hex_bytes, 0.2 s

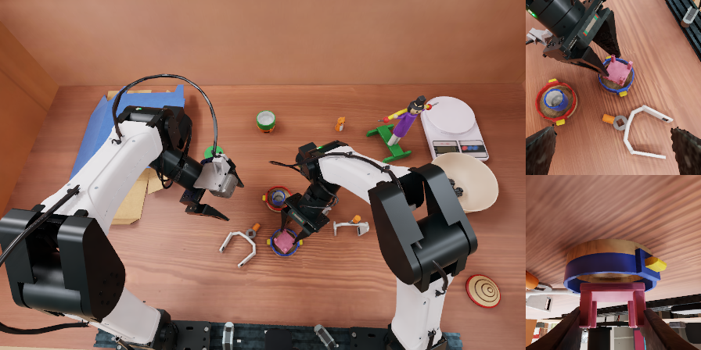R 37 700 182, -46 75 -47, 70 -2 -72, 40. L -92 566 222, 67 70 -26, -36 0 -93, 78. Camera 752, -4 90 44, 100 4 0

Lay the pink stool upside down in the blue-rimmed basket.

8057F9806800800800ADA800800800800800800265
